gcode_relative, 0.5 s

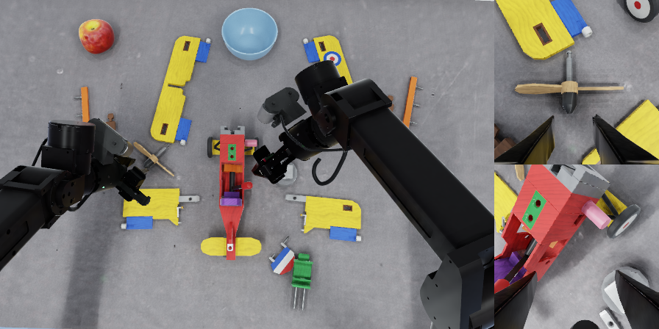R 383 -48 89, -5 52 -85, 63 -64 -43, 66. L 382 205 50, 42 -32 -85, -63 -78 -1, 31. Camera 145 -8 766, 32 0 -95, 1 -100 0

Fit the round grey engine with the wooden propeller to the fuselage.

T1 G91 G1 X2.9 Y-34.0 Z-21.9 A15.6 B-15.7 C11.2 S67.3
T2 G91 G1 X0.7 Y0.1 Z0.9 A-0.1 B0.0 C-0.1 S30.0
